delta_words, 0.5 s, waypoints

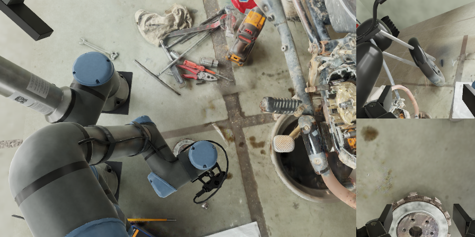R 65 1122 104, 0 100 -1, -80 -1 -60, 76. L -133 243 94, 72 36 -60, -69 51 -52, 88. Camera 1193, 0 97 24, 100 0 0

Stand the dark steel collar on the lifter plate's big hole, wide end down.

R right 33 near 135 cw 1 close 1 L right 0 tipaway 0
